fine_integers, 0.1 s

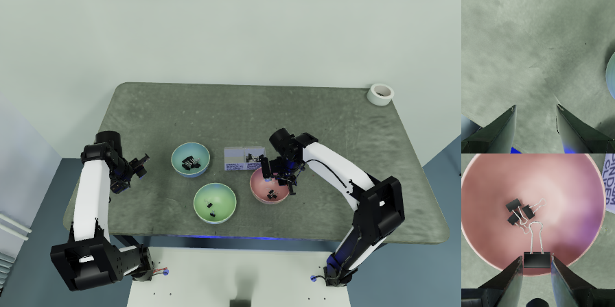R 295 -144 108, 12 2 -99, 99 11 12, 24. L 238 345 163, 24 0 -97, 65 -74 16, 35. Camera -162 34 922, 56 0 -83, 2 -100 1
29474,-14447,10793,20373,22789,1430,2359,23833,34521,16290,28294,10907,3401,3487

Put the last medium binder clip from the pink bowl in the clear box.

31801,-12891,11111,18951,24328,1742,0,23823,34511,16274,28297,10875,3409,3404
